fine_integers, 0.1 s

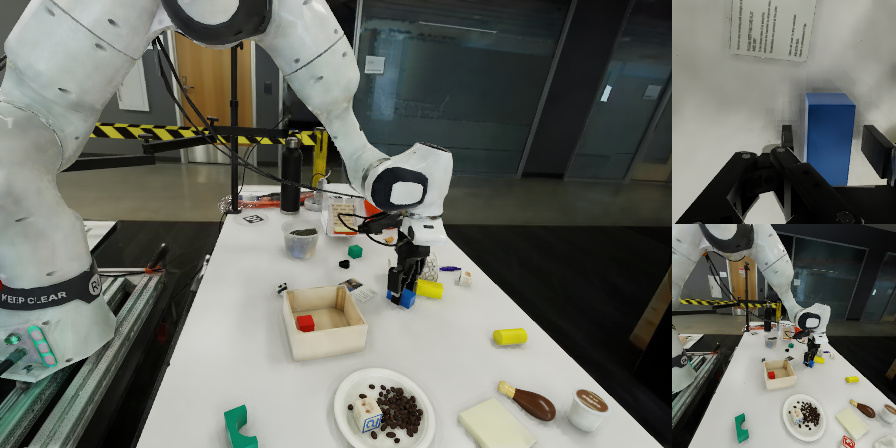R 641 87 19, -1 0 -100, 75 66 -1, 56. Camera 351 -505 463, 18 90 -40, 98 -16 9
64121,8740,1853,-12923,-28562,126,5568

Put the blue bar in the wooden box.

63889,8636,2252,-12838,-28605,103,5630
